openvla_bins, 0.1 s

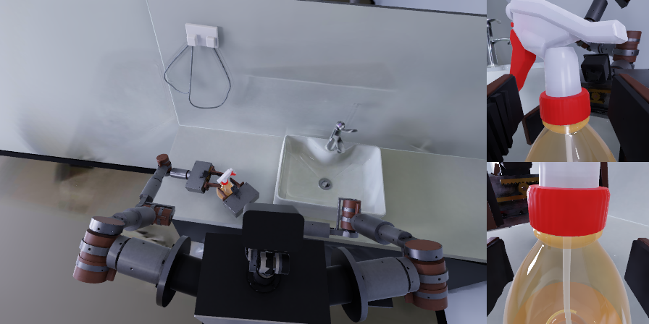R -79 110 1324, -69 -57 44, 72 -58 38, 67. L -106 82 1301, 94 12 -32, -27 84 -47, 49. Camera 1272, 2 -54 -84

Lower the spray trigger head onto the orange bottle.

131 130 127 128 128 128 255 117 125 125 128 128 128 169
